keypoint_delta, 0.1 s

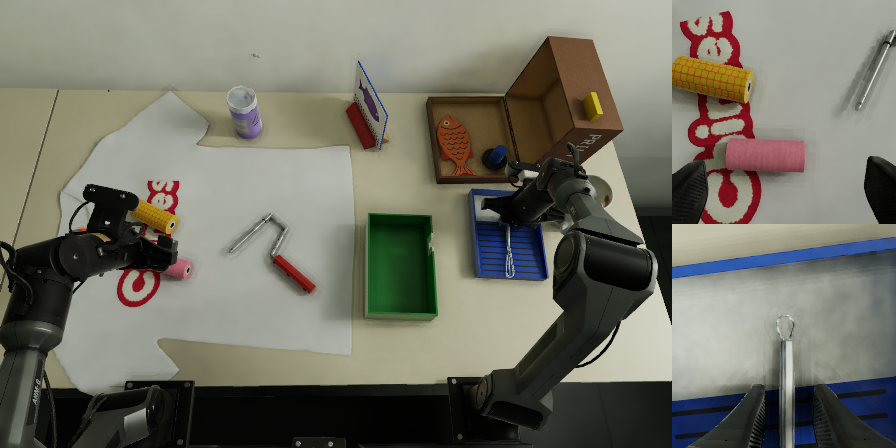R 407 857 372, 1 100 4, 98 0 -18, 28. L -302 686 255, 9 88 46, 98 0 -21, 88. Camera 874, 3 92 39, 100 -3 0

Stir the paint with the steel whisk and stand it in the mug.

R500500500527500495473500505 L500500500504501499496500501
